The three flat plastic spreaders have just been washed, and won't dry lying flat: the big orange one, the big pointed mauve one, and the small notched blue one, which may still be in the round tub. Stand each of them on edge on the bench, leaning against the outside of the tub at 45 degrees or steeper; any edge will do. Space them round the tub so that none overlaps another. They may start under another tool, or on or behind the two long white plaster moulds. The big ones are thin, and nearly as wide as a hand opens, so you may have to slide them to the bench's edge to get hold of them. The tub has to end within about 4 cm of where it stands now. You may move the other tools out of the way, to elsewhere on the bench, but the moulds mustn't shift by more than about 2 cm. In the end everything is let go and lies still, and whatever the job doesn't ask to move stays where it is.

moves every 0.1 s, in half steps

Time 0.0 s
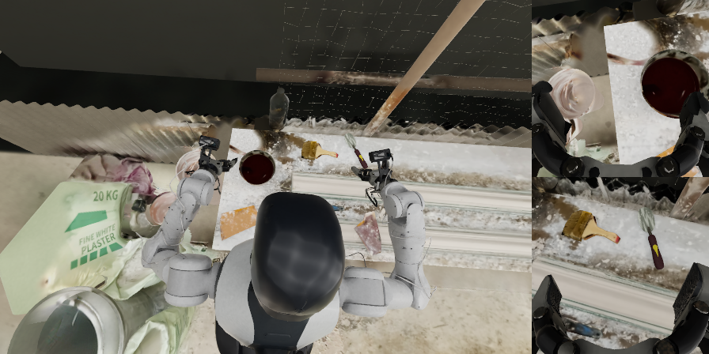C572 R602736344484557580598498521121e625736225 L456731353519560578597499478120e403741257

L503504495492508507500
L505508490484518515500
L514520477478526523500e448434543
L522532464473528527500e424398546
L529550443470530532500
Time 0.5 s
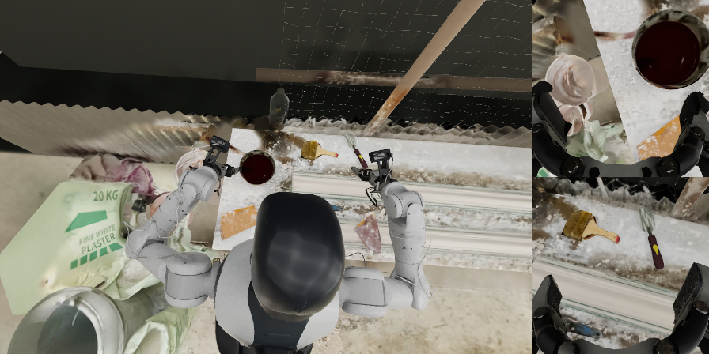C572 R602736344484557580598498521121e625736225 L461737347522577561590508458120e395728265

L536558433472532532500
L546566423471532528500
L547568421473530527500e492422557
L547570421475528527500
L545568422477528526500
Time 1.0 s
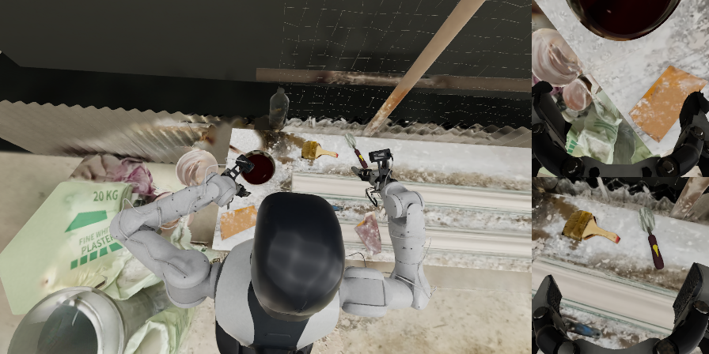C572 R602736344484557580598498521121e625736225 L472753329515592537576513436120e391711276

L549570420476528524500
L546572423477528526500
L544576426473530527500e573466582
L543578428471532530500
L534572448473532529500
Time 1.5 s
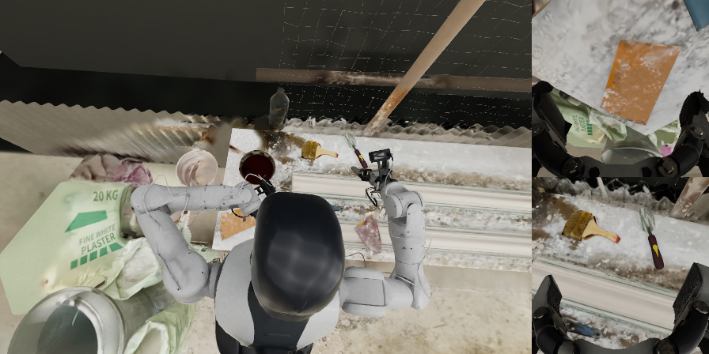C572 R602736344484557580598498521121e625736225 L486774308498600509550508414120e408704296

L526566455473530527500
L513554475477524522500
L507544488481520518500
L501524498491510511500e537488518
L501508502e516488510
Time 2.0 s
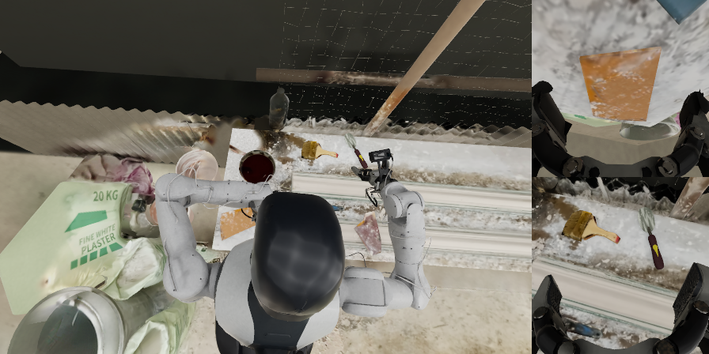C572 R602736344484557580598498521121e625736225 L489785302484598494534500406120e422704304

L499500504
hold
hold
L500520500
L500540500
L499544496
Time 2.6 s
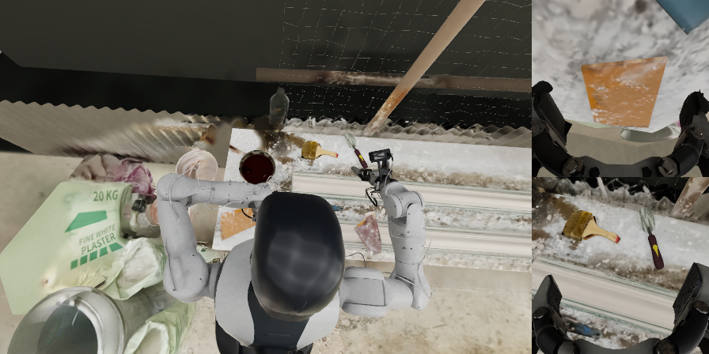C572 R602736344484557580598498521121e625736225 L489790303484599495534501406120e423704304

L499538496e520486511
L499528496e521472514
L494518506
L497510503501502502460
L500504500501502502460
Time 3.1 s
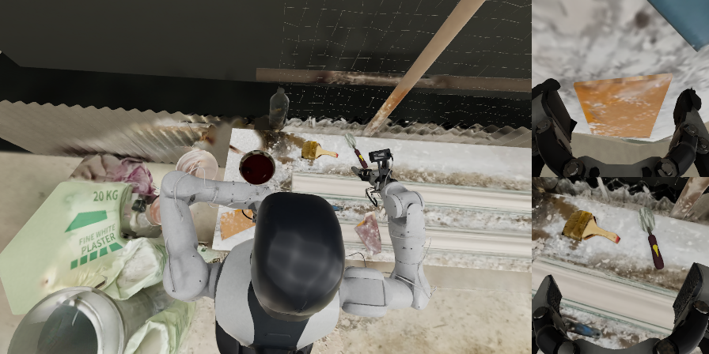C572 R602736344484557580598498521121e625736225 L489795302483598495534501406099e426702306

L500502500500500500462
L499502498500500500481
L499502498500500500485
L499502498500500500485
L499502498500500500485
L499490498
L499478498
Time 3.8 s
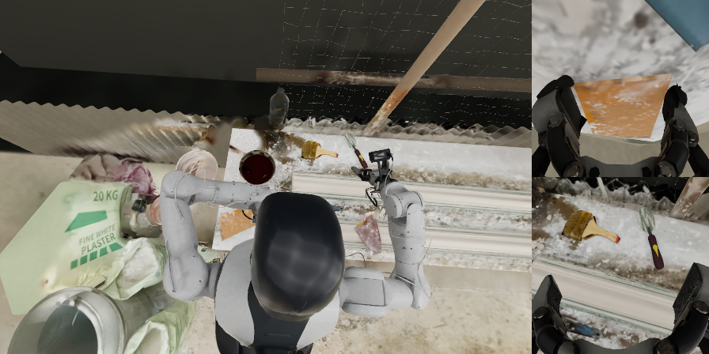C572 R602736344484557580598498521121e625736225 L489794302483598495534501406087e427701306

L500452500e503444510
L501432504e503426511
L501452510
L500482506
L498496501
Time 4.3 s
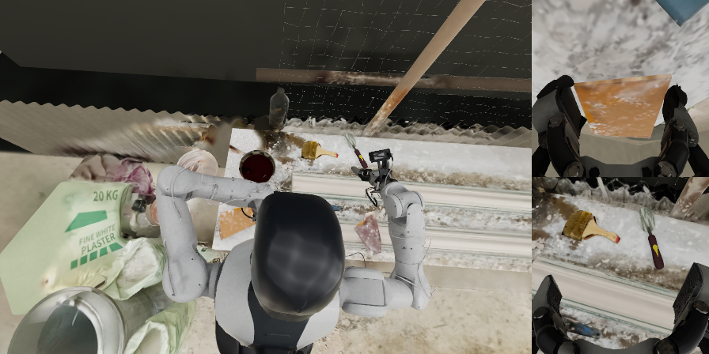C572 R602736344484557580598498521121e625736225 L489785302483598495534501406087e426692307

L498496501
L498496501
L498496501
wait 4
L495484510503506497490
L489468518506514494490
L489470520514522492490
L493480517517528488490e481444493
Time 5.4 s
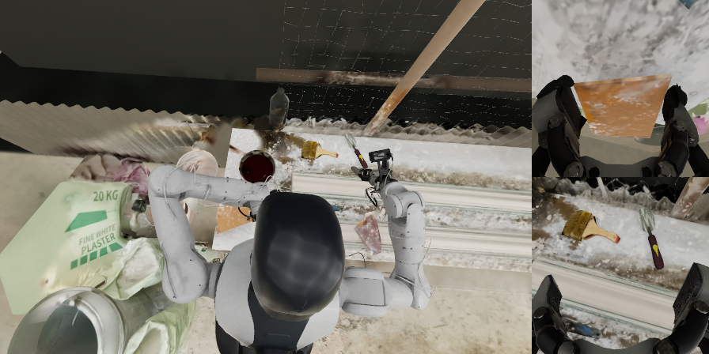C572 R602736344484557580598498521121e625736225 L488780305488599503523506403087e422687306

L489486512517532488490e481444491
L482484518518534490490
L484486517517534488490
L486488517517532488490
L484488515517530488490
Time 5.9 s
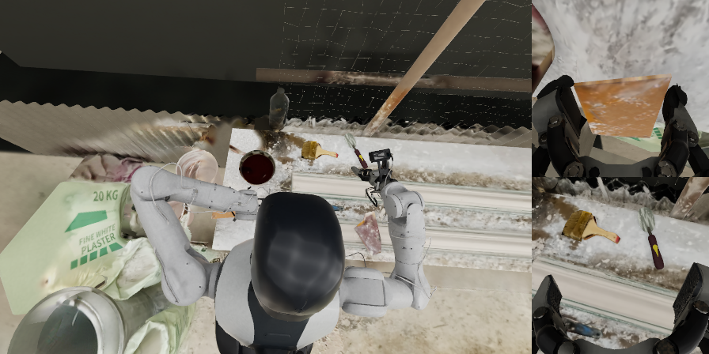C572 R602736344484557580598498521121e625736225 L485776310502598522495522402087e413678301

L484488515517532488490
L482490516515532489490
L481490518515532489490
L479492521517530488490
L479494519517530488490
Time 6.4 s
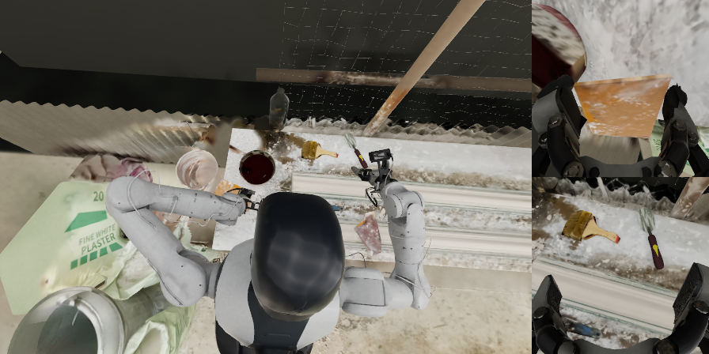C572 R602736344484557580598498521121e625736225 L482773315521592534470539413087e400675291

L478496517516530491490
L479496519516530491490
L479498521515530489490e445516435
L477500520515530489490e446520433
L475502522515528489490
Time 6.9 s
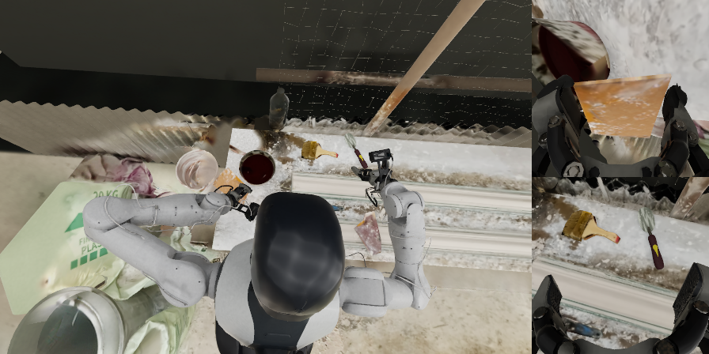C572 R602736344484557580598498521121e625736225 L478771319541582539452556432087e387678277

L475504522515528489490
L475504527515528489490
L474508525515528489490
L475508527517528488490
L474510525516528491490
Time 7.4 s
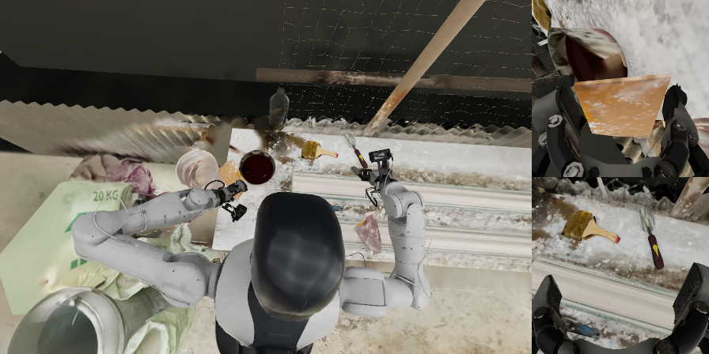C572 R602736344484557580598498521121e625736225 L474771324561571536443571458087e381680267

L474512525516530491490
L478512523518530490490
L477516522516530491490
L479518519516530491490
L479520519516530491490e513514529
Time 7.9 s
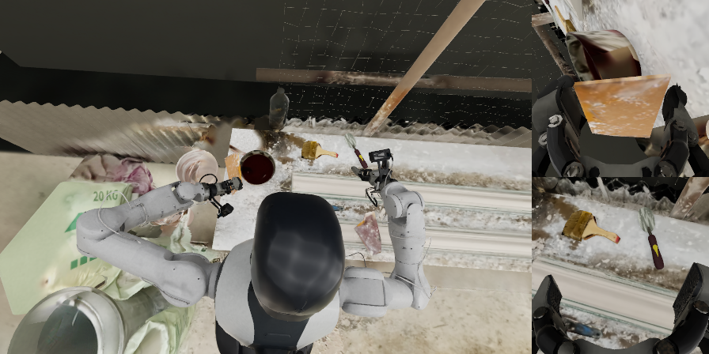C572 R602736344484557580598498521121e625736225 L470772329577558527444581486087e383681270

L480522517516532491490
L484520517516530491490
L484522515515528493490
L486528515509518495490
L488530514502506499490
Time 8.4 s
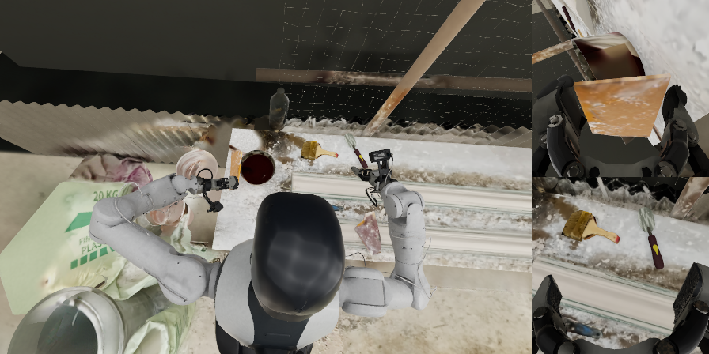C572 R602736344484557580598498521121e625736225 L467776332586549517450586508087e387685278

L493528511501502502490
L494522508
L496518507
L495516506
L497510505500502500490
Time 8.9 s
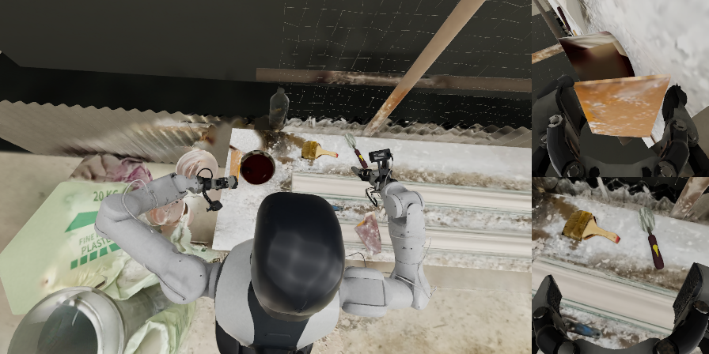C572 R602736344484557580598498521121e625736225 L466781334586549516449586509087e389687282

L501502502500502500516
L506494500500502500516
L506494500500500500513
L502496499
hold
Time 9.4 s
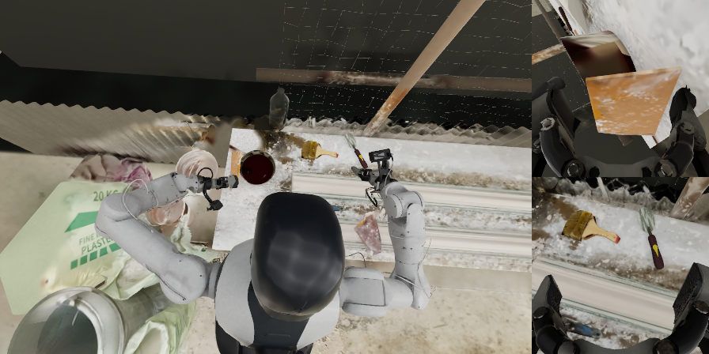C572 R602736344484557580598498521121e625736225 L466780335586549516450586509101e389687282

hold
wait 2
R504512480496500499500 L489494499
R511524459489500499500 L479486500
R516540435479500498500 L467470502
R520548421472500496500 L461458501
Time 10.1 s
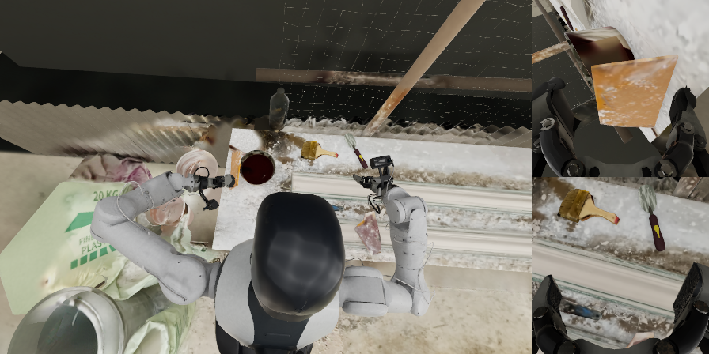C572 R605741335485566574598499521121e624736219 L462776335586549515449586509101e387685278

R522552414471498494500e506474438 L459438504
R523554410474498495500e504470430 L459426504
R525560405473500494500 L470424505
R525560405474500495500 L478430504
R524558407476500497500e481482431 L492458502
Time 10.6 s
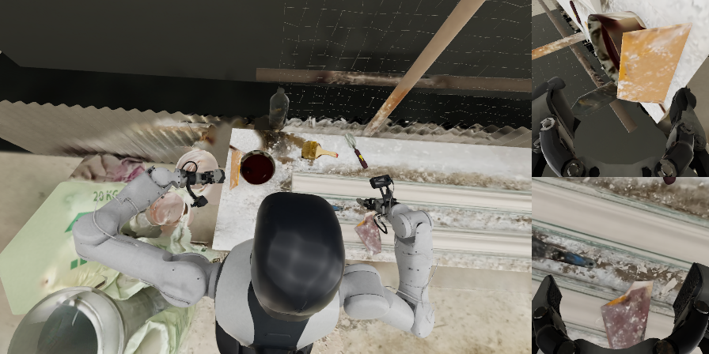C572 R611755312487581556598500522121e622733204 L454760335586549515449586509101e381681267

R524558407476500497500e484470427 L499484504
R523562405474500495500
R523560405474500495500
R522558408474500495500e486460441
R521560410472500496500e496444447
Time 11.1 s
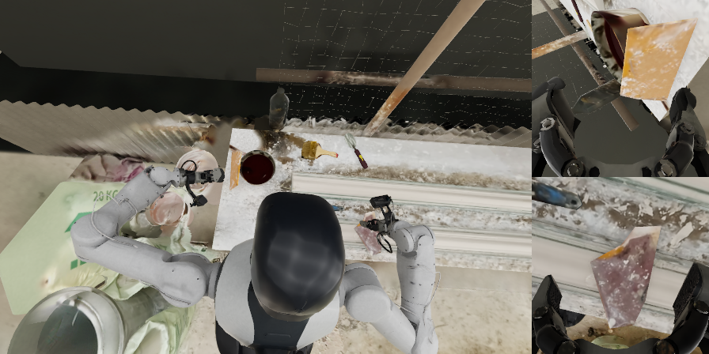C572 R616769289490592537598502522121e618726190 L454759335586549516449586509101e381681266

R519556419471500494500
R517550432472500496500
R511540453480500498500e515454487
R509536466487500498500e517446488
R506522477491500498500
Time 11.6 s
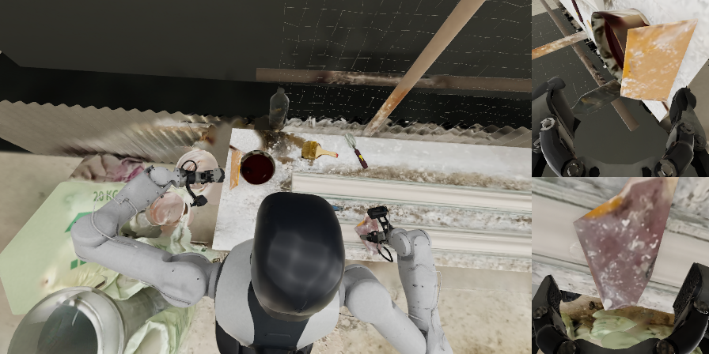C572 R619779277492597522597503522121e620716185 L454759335586549516449586509101e381681266

R503510489
hold
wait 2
R502520493502498499500
R502540487
R501544481e500476487
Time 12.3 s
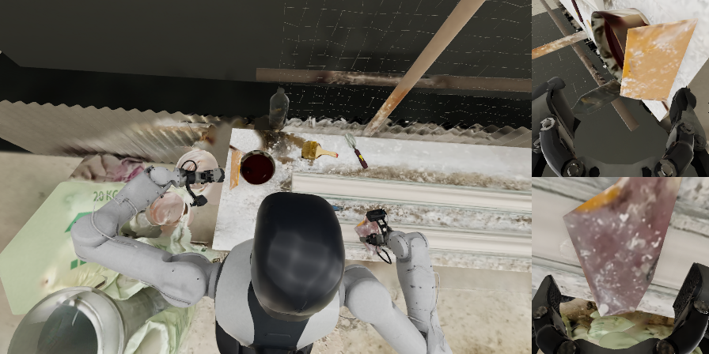C572 R620784275493597522597502523121e619715184 L454759335586549516449586509101e381681266

R500536485e507470496
R500528487
R500524492
R499512496500500500460
R499504498500500500460
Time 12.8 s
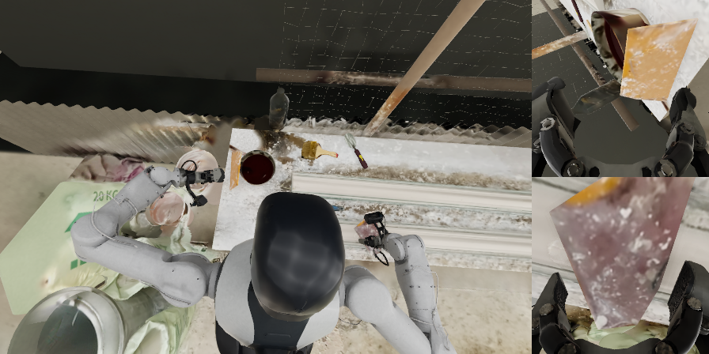C572 R620790273493597521597502523100e620712183 L454759335586549516449586509101e381681266

R499502498500500500460
R499500498500500500480
R499500498500500500484
R499500498500500500484
R499500498500500500485
R498490501
R499478502
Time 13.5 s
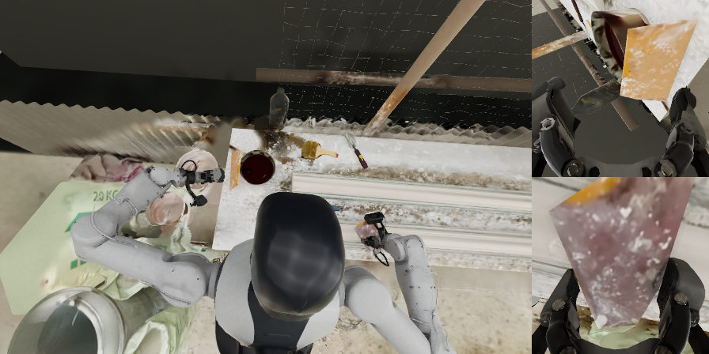C572 R620789273493598521597502523086e620711183 L454759335586549516449586509101e381681266

R499452511e509480503
R502436512e514474506
R503458510
R504486505
hold
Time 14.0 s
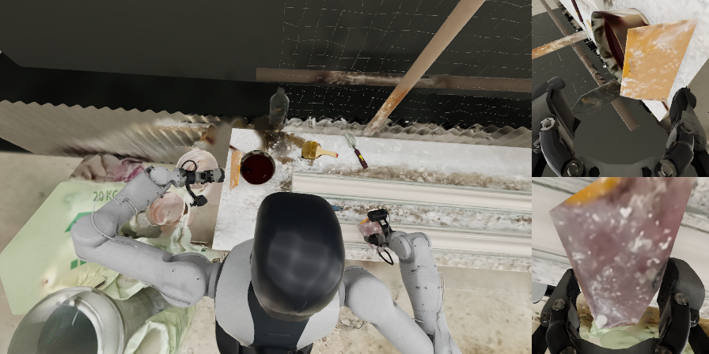C572 R620780274493597521597502523086e622708184 L454759335586549516449586509101e381681266

hold
R489474512500496513490
R478450523499494525490
R471450542501496525490
R461462550502496520490e537480547
R454470549501494518490e538476551
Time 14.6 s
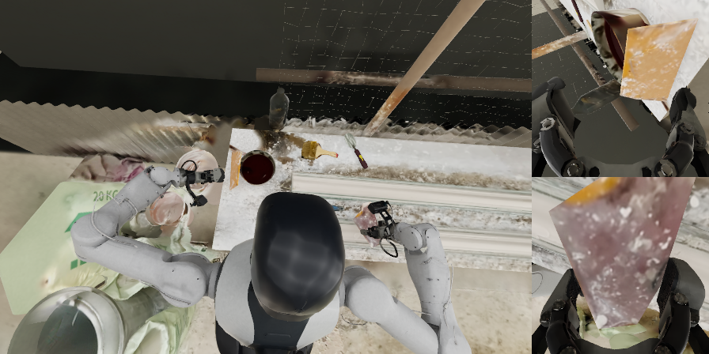C572 R612772281475595520594520526086e627707190 L454759335586549516449586509101e381681266

R454478547499496517490
R451484551499498517490
R447486552500496515490
R446490550500496515490
R446492550500496515490
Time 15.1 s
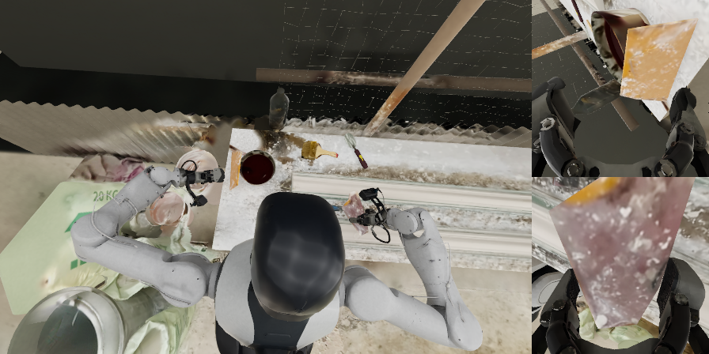C572 R597767294459589518589535529086e635703205 L454759335586549516449586509101e381681266

R449492551500496513490
R447494552500496513490
R446496550500498513490
R446498550499498511490
R446498550499496511490
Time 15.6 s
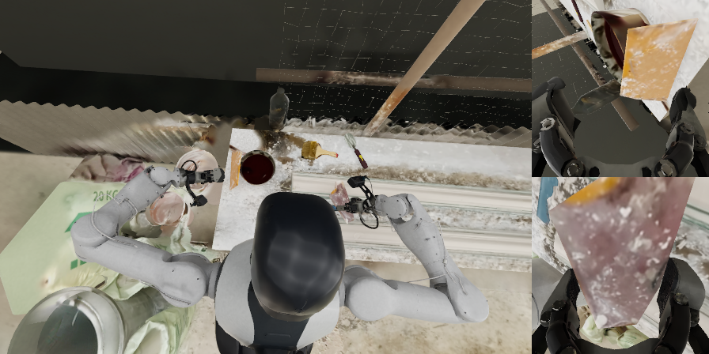C572 R582766306448584517583546531086e639698222 L454759335586549516449586509101e381681266

R446500550499496511490
R447502547499498511490
R445504546499498511490
R446504548500496513490
R446506548500496513490
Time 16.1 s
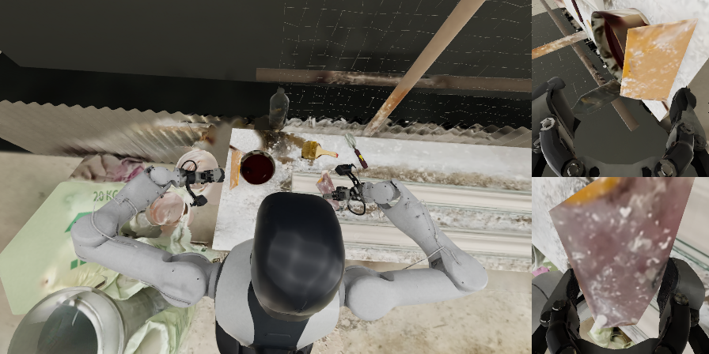C572 R568765318438577516577555533086e639692241 L454759335586549516449586509101e381681266

R446508548499498511490
R445508546499496511490
R444506548499496511490
R444508548499498511490
R444508548500498513490e466482575
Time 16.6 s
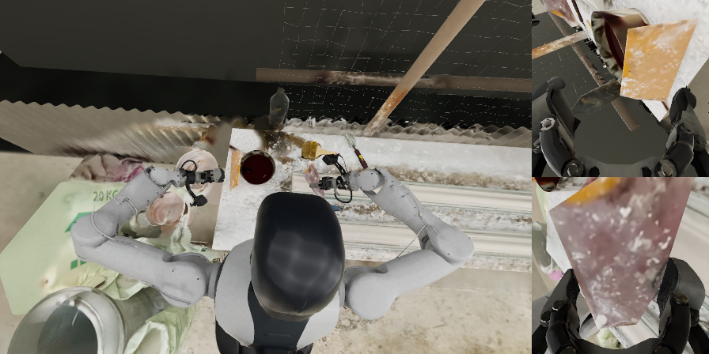C572 R553767330430570514569564534086e633690259 L454759335586549516449586509101e381681266

R446510548500496513490e460482575
R448512549501496510490
R446512550502498512490
R443516547500498513490
R443518547500498513490e445504567
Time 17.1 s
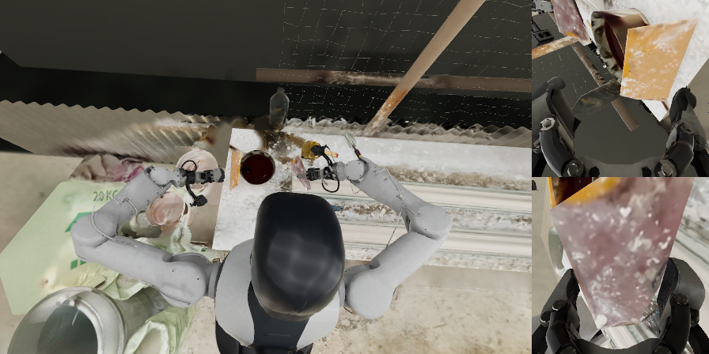C572 R539769342421560512560571536086e623691275 L454759335586549516449586509101e381681266

R442518545500496515490e437504567
R447522545500496513490
R447528545498498515490
R448532537498496515490
R455532530500498513490e436528543
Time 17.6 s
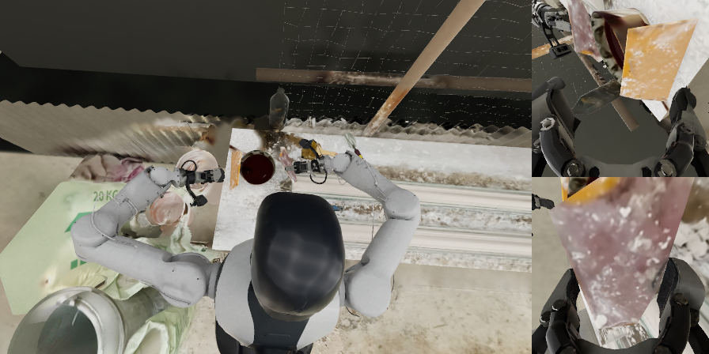C572 R525774352413549509548580537086e609697288 L454759335586549516449586509101e381681266

R469522522501500510490e445510533
R481526514
R487526512
R485524507
R487518506e467500516
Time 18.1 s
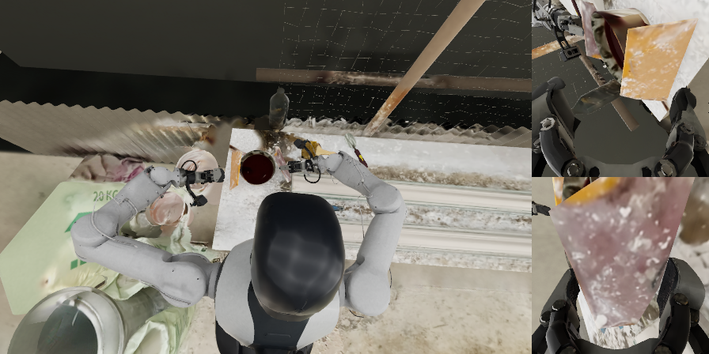C572 R520780354412546509546581537086e600700293 L454759335586549516449586509101e381681266

R490514507e467494516
R494514506
R494510506
R495506504
R494496502500500500516
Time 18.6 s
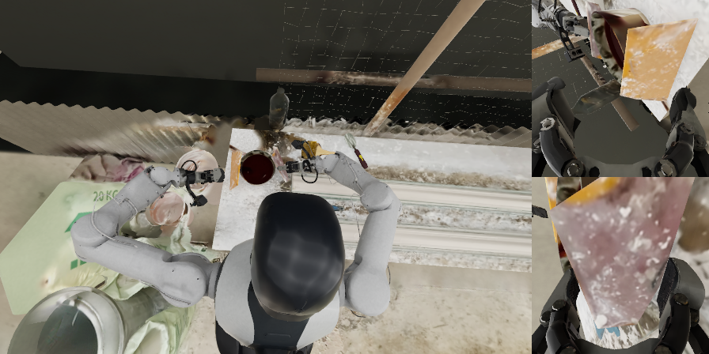C572 R518782355412546508546581537087e596700295 L454759335586549516449586509101e381681266

R494488502500500500516e488480508
R494488502500500500512e488480508
hold
hold
hold
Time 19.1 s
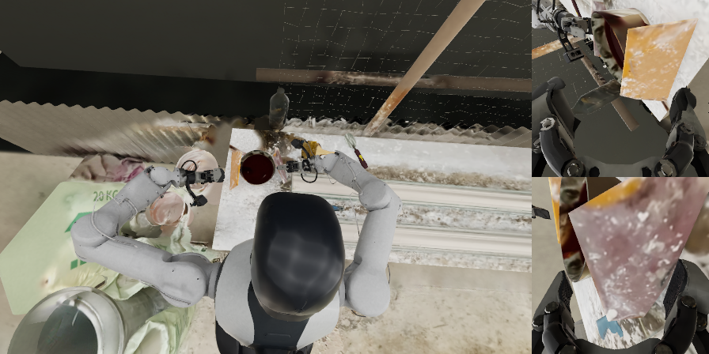C572 R517781355412546508546581537100e595697295 L454759335586549516449586509101e381681266

hold
R509490503
R519484507
R531474507497506490500
R535468506492512481500
R529464485489518472500
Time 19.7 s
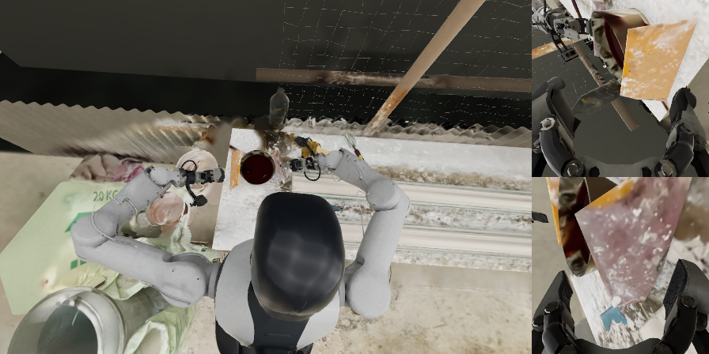C572 R523777355417555512556577530100e597689294 L454759335586549516449586509101e381681266

R522468464485520465500e513384479
R506474429484520461490e501382475
R495480414483520459490
R480490393482518462486
R475496391482518462491
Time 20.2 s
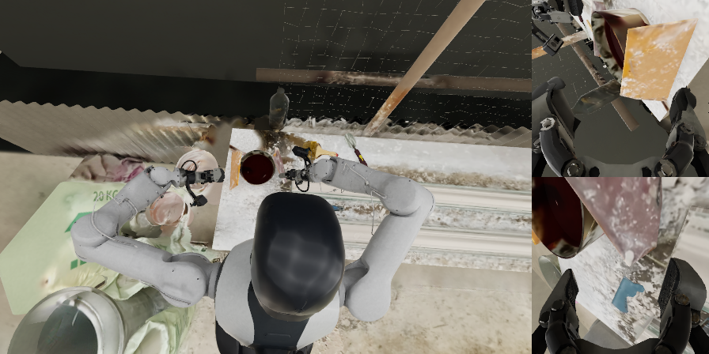C572 R524774340442580516581558507088e598666289 L454759335586549516449586509101e381681266

R470504388482516462488
R464508390483516463492
R464516394483516463495e445484511
R464522396482516462500e435500520
R468528414483518463500
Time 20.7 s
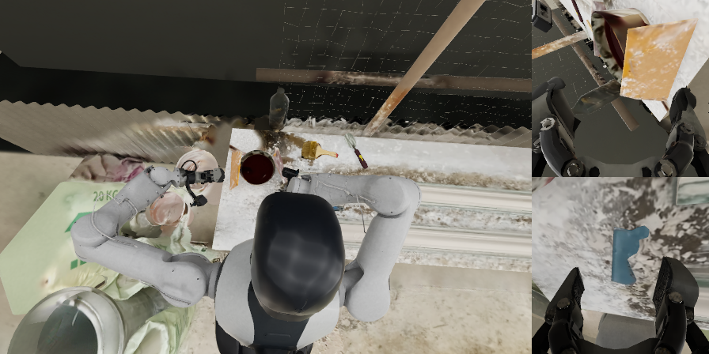C572 R518779311480598508596522480076e582658290 L454759335586549516449586509101e381681266

R472534429483516465500
R481534460487514471500
R485532479489510476500
R493520496494506487500
R494508502
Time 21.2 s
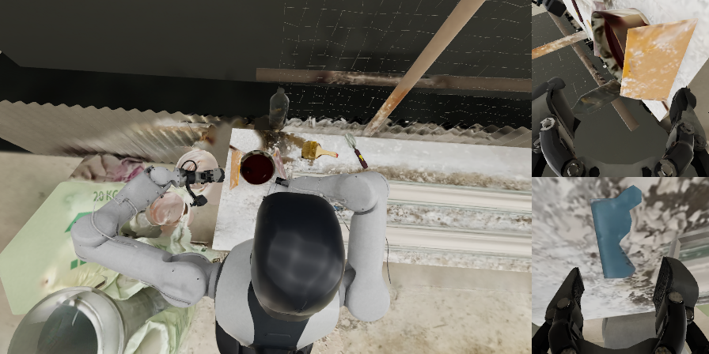C572 R515785303500600499595500470076e566661294 L454759335586549516449586509101e381681266

hold
hold
hold
R497520497
R496542495
R498546492
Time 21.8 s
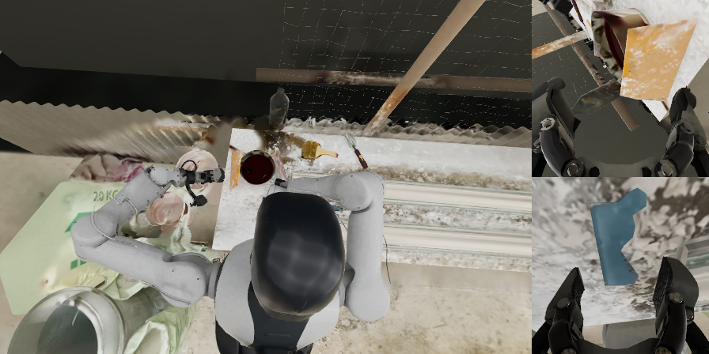C572 R514790303500600499595500470076e565665295 L454759335586549516449586509101e381681266

R498536494
R498526499
R500522500
R500512500501500502460
R500504500501500502460
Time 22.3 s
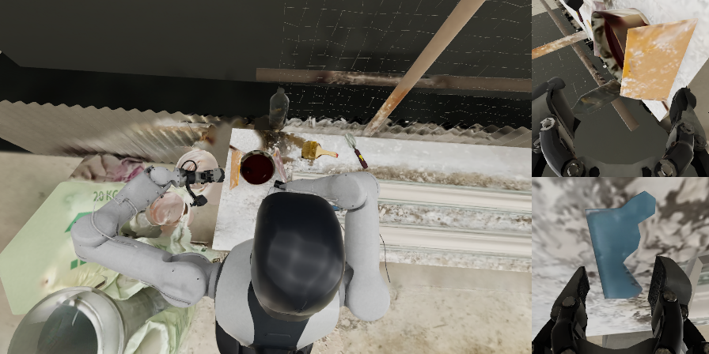C572 R514795302499600499595500470065e563669297 L454759335586549516449586509101e381681266

R504502499500500500464
R504500499500500500482
R501500498500500500485
R501500498500500500485
R501500498500500500485
R501488498
R501476498
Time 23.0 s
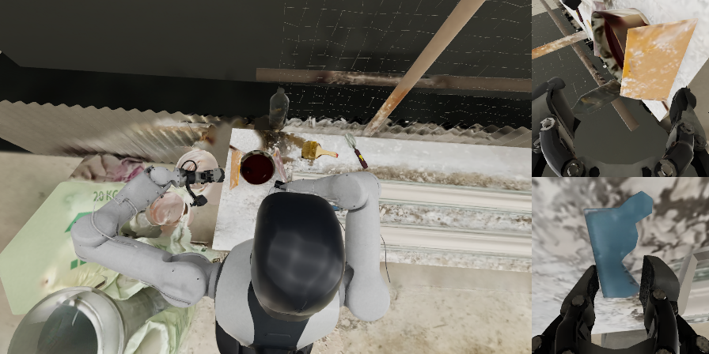C572 R514794302500600500595500470044e564667296 L454759335586549516449586509101e381681266

R501452502
R499436502
R497454505
R497482503
hold
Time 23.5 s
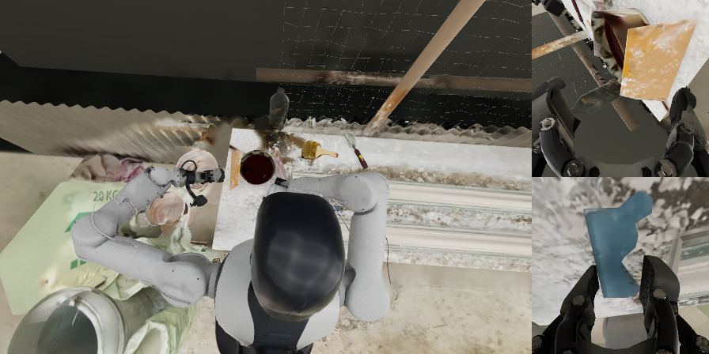C572 R514785302500600500595500470044e566661294 L454759335586549516449586509101e381681266

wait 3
R499492502511494501490
R497488505521488502490
R495484512534480500490
R493482517542474500490
R489482524544472499490
